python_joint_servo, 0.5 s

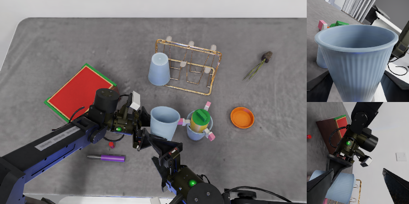R joints 84 60 42 1 40 -72, 161 9 275, 71 66 -26, 29 6 95, 80. L joints -29 90 47 5 60 3, 249 -5 163, -7 -95 -31, -85 -10 51, 69. Camera 1 -6 864, 44 3 -90, 2 -100 -3
right.servo_j([1.462, 1.043, 0.737, 0.023, 0.700, -1.260])
right.gripper.move(0.080)
left.servo_j([-0.503, 1.565, 0.826, 0.088, 1.041, 0.056])
left.gripper.move(0.069)

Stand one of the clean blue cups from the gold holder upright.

right.servo_j([1.463, 1.042, 0.736, 0.023, 0.701, -1.258])
left.servo_j([-0.608, 1.726, 0.656, 0.613, 1.085, 0.230])
left.gripper.move(0.028)
